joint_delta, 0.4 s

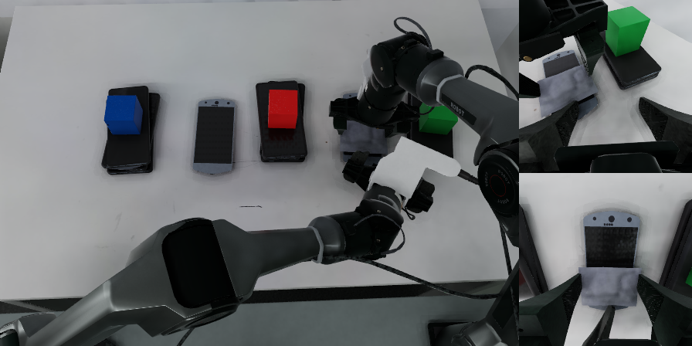R joints 17 115 -76 -3 54 22, 370 -190 28, 7 0 -100, -9 -100 0, 82. L joints -73 137 -103 63 34 -89, 291 -226 23, 66 -35 -66, -48 -88 -1, 93. Camera -13 11 728, 40 -2 -92, -2 -100 1

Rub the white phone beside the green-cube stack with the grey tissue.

R505505514494489509496 L500520500474496504501
